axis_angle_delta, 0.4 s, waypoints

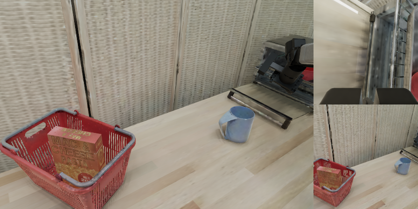R 393 -442 68, 42 -52 -75, 9 -79 60, 0. Camera 4 465 497, 72 -47 -51, -55 -84 1

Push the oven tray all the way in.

position: 0.9 -3.2 3.0; rotation: -0.68 -0.70 -0.23 7.7
